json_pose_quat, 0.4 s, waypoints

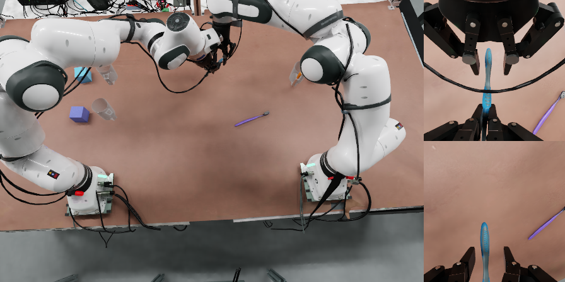R 484 -84 200, -42 3 -91, -45 -87 18, 42. L 425 -43 218, 17 -30 -94, -47 -86 19, 10. Camera -206 -13 1103, 32 -1 -95, -6 -100 0
{"right": {"position": [0.484, -0.084, 0.200], "rotation": [0.038, 0.944, -0.247, -0.214], "gripper": 0.042}, "left": {"position": [0.425, -0.043, 0.218], "rotation": [0.129, 0.958, -0.227, 0.119], "gripper": 0.010}}

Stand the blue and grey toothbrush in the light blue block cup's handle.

{"right": {"rotation": [0.038, 0.944, -0.248, -0.214]}, "left": {"position": [0.427, -0.047, 0.216], "rotation": [0.131, 0.958, -0.227, 0.116], "gripper": 0.000}}
